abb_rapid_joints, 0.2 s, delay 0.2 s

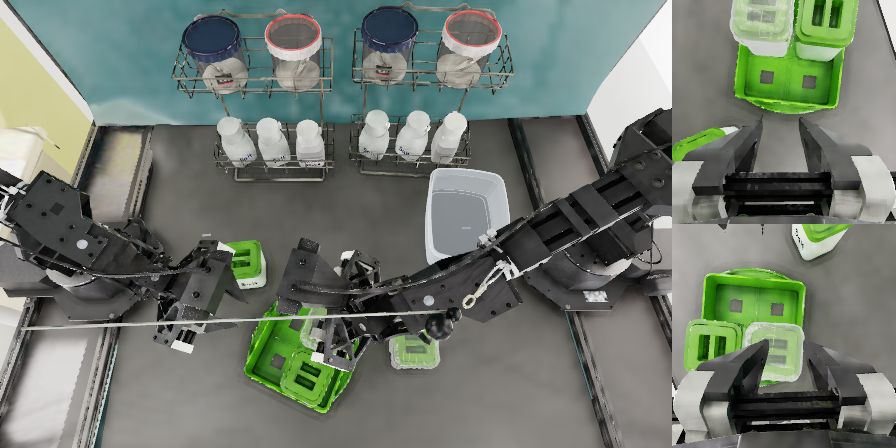R joints 24 15 5 -29 50 54, -122 25 147, 19 49 -85, 95 -29 5, 30. L joints -25 -21 49 12 31 -15, -118 159 136, -13 -53 -84, -95 30 -4, 33. Camera -258 -1 701, 45 0 -89, -2 -100 -1
T_ROB_R: MoveAbsJ [23.7,15.4,5.0,-29.2,50.3,54.4], vmax, fine, tool0;
T_ROB_R: g_MoveTo 29.7;
T_ROB_L: MoveAbsJ [-25.0,-21.1,48.7,12.0,31.1,-15.2], vmax, fine, tool0;
T_ROB_L: g_MoveTo 33.1;

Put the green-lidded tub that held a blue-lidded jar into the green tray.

T_ROB_R: MoveAbsJ [13.6,17.2,4.2,-14.0,43.1,29.1], vmax, fine, tool0;
T_ROB_R: g_MoveTo 29.0;
T_ROB_L: MoveAbsJ [-21.4,-32.4,58.6,14.9,35.3,-21.6], vmax, fine, tool0;
T_ROB_L: g_MoveTo 32.1;
